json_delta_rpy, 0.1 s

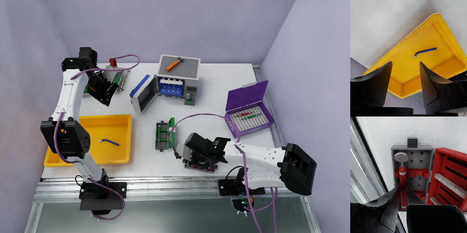R 98 -115 36, 7 35 -94, 98 -21 -1, 9. L 349 297 206, 24 -19 -95, -64 -77 -1, 50. Camera -168 7 956, 49 -2 -87, -3 -100 1

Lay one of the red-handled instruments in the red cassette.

{"right": {"position": {"x": -0.2, "y": 0.4, "z": 0.1}, "grip": 0.00}, "left": {"grip": 0.61}}
